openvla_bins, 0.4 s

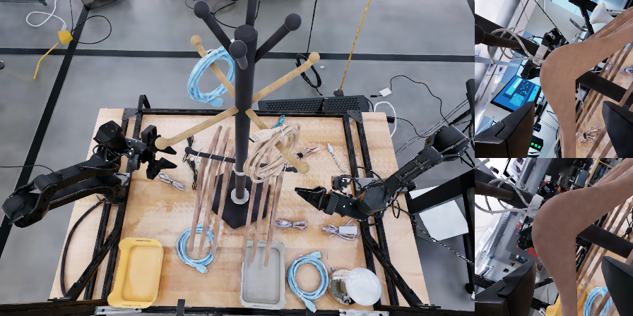R 182 99 841, -95 -30 9, 11 -5 99, 46. L -196 4 877, 95 26 -19, -9 79 61, 46. Camera 1026, 0 -42 -91

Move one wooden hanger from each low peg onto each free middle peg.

125 135 129 128 128 126 147 135 125 133 128 126 127 148
